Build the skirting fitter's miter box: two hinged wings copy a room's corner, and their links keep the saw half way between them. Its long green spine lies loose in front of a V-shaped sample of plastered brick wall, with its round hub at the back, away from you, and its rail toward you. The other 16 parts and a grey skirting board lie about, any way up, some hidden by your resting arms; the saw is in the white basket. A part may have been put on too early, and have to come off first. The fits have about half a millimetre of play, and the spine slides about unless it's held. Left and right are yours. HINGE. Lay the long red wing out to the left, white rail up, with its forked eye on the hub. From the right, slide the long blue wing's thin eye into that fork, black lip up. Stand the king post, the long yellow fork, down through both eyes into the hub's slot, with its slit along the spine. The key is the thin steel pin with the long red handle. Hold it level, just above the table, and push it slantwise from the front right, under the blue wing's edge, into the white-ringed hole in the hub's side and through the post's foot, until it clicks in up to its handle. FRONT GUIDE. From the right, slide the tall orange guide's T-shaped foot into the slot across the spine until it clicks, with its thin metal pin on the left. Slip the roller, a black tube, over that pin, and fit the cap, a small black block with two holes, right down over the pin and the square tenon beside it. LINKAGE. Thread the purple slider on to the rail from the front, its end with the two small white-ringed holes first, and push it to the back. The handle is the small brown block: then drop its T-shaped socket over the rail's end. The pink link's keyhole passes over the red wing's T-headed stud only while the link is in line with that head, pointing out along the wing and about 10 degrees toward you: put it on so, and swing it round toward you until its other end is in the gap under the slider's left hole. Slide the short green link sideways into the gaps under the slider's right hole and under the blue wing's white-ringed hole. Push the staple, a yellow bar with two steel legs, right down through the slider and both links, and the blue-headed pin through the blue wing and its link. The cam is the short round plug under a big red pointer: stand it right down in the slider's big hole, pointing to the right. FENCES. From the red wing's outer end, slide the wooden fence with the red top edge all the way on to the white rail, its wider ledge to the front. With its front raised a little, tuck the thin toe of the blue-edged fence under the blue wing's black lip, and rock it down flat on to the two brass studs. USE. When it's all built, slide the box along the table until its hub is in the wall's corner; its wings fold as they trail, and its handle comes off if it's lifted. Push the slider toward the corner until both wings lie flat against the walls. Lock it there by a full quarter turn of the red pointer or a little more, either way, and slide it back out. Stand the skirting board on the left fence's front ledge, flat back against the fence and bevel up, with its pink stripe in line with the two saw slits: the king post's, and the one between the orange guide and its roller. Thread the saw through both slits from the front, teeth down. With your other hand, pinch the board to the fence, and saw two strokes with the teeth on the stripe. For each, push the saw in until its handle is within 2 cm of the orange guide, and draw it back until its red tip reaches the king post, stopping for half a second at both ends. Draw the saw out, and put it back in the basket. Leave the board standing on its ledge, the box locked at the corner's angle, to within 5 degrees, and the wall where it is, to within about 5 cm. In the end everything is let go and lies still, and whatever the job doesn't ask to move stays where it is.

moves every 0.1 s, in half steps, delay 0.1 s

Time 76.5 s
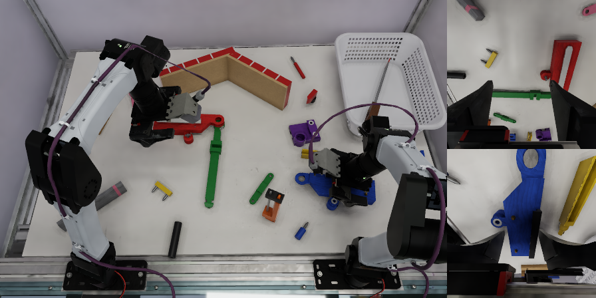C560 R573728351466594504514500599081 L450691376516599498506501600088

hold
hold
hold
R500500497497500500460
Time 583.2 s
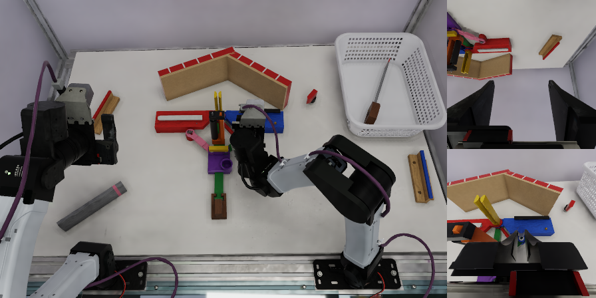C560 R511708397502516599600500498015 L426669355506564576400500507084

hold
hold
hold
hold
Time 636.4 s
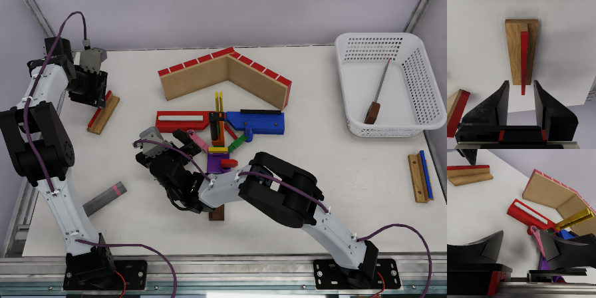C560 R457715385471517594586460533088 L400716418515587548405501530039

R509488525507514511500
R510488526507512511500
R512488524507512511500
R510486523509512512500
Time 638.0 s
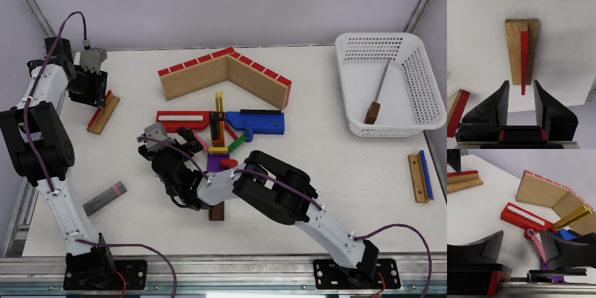C560 R459715390479511597590464524088 L400716418515587548405501530039

R498504499
R500504497
R500504497
R500504497
R500504497
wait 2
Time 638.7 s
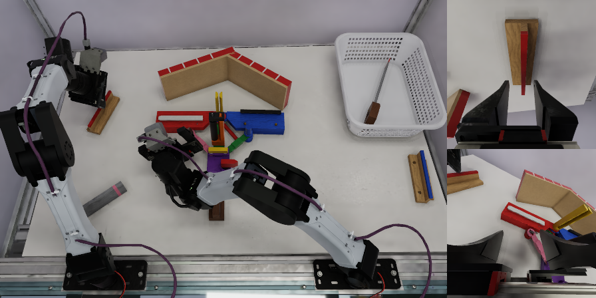C560 R459715390479511597590464524088 L400716418515587548405501530039

hold
hold
hold
hold
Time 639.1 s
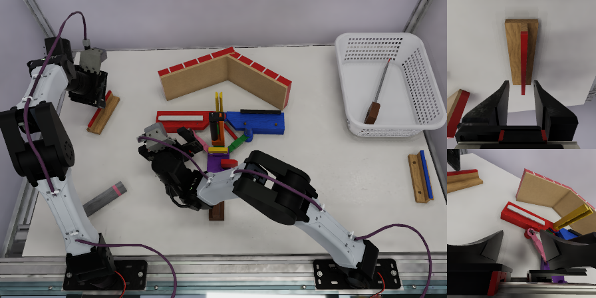C560 R459716390479511597590464524088 L400716418515587548405501530039

L499514507502500501500
L497524513503500502500
L499528514
L501536508
L502540504
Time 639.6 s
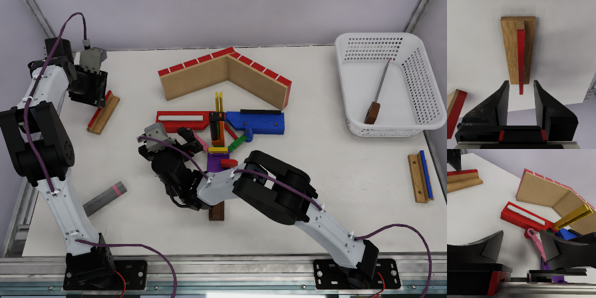C560 R459716390479511597590464524088 L400717419514586550404499530039

L506546499
L506540499
L506538499494502498500
L506540499494502498500
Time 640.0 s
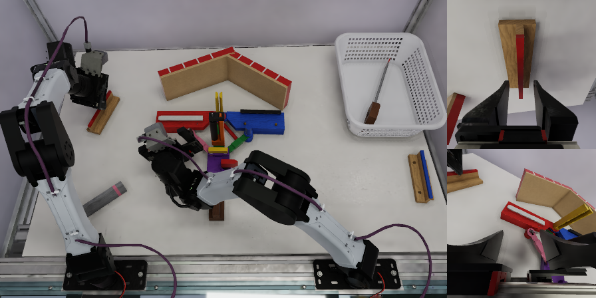C560 R459716390479511597590464524088 L399719419514585550404498529039

L507540498494502498500
L508544496492502497500
L508548493490502497500
L506544495491502498500
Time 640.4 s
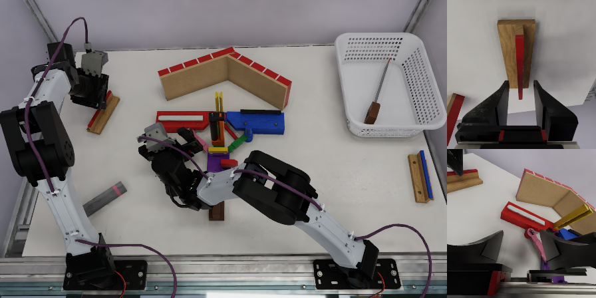C560 R459716390479511597590464524088 L399720419514585551404498529039

L506544495491502498500
L506542495492502497500
L506540495491502498500
L506540495491502498500
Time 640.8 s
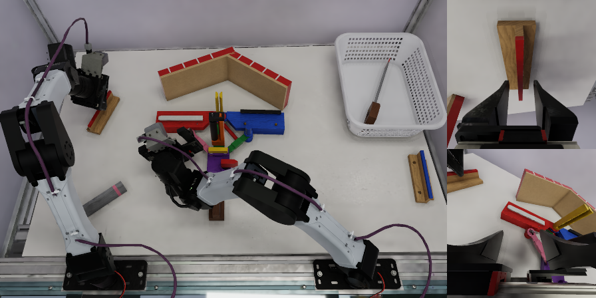C560 R459716390479511597590464524088 L399720419514585551404498529039

L506536495492502497500
L506522495494502498500
L506506499
L504496501
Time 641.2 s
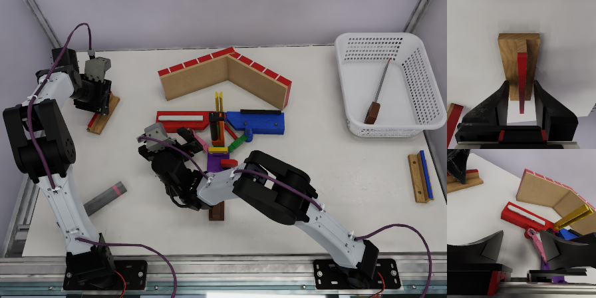C560 R459716390479511597590464524088 L400726418515587547404500529039

L503494502
L503494502
L503494502
L503494502
L502494501
L502494501
L502494501
L502494501
L502494501
L502494501501500498461
L502496501501500498461
L499496502500500500476
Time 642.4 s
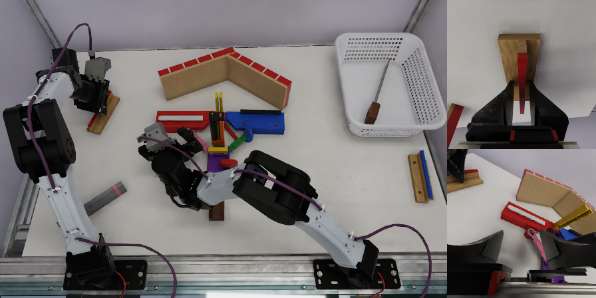C560 R459716390479511597590464524088 L400726418515587547405500530016

L500496503500500500493
L500496503502498501493
L499496504502498501493
hold
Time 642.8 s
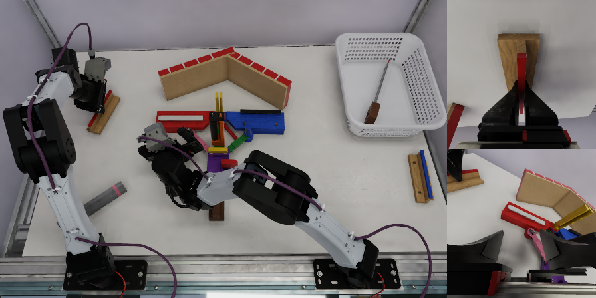C560 R459716390479511597590464524088 L400726418515587547405501530008

L498498503
L496498502
hold
L498498503
hold
hold
hold
L498498503
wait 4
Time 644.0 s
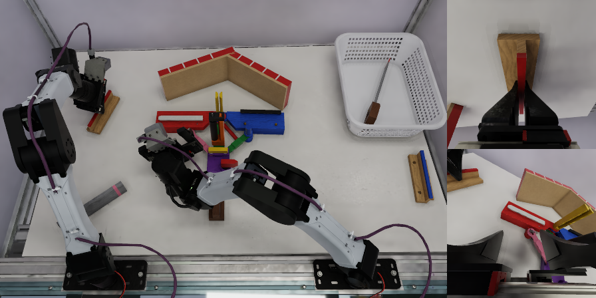C560 R459716390479511597590464524088 L400725418514587547404500529008

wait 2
L501482498
L501462498
L512458494498516503493
L523460487494530505493
L534470476489546507493
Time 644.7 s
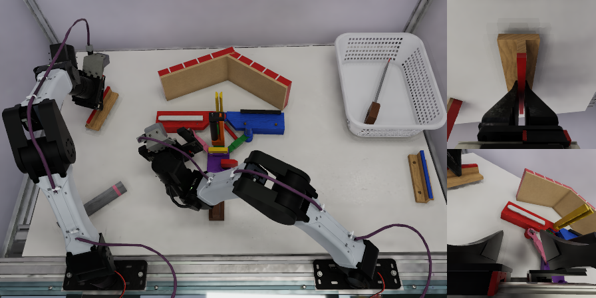C560 R459716390479511597590464524088 L399722420514586548405499530008

L542480469487556507493
L548488464484562505493
L548496461485564503493
L549502460483566502493
